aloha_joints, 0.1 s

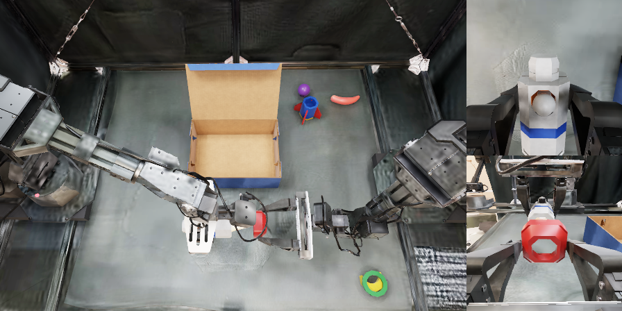R joints 33 29 57 33 -87 -3, -118 -66 92, 0 100 -1, 100 0 1, 55. L joints -16 18 6 -1 66 -18, -123 76 92, -2 2 -100, 100 1 -2, 48. Camera -295 -15 828, 43 2 -90, 1 -100 -2
[-0.287, 0.315, 0.106, -0.013, 1.156, -0.311, 0.78, 0.575, 0.506, 0.987, 0.577, -1.524, -0.044, 0.90]

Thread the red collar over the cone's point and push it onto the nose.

[-0.287, 0.315, 0.101, -0.014, 1.158, -0.310, 0.55, 0.574, 0.509, 0.983, 0.569, -1.526, -0.039, 0.73]
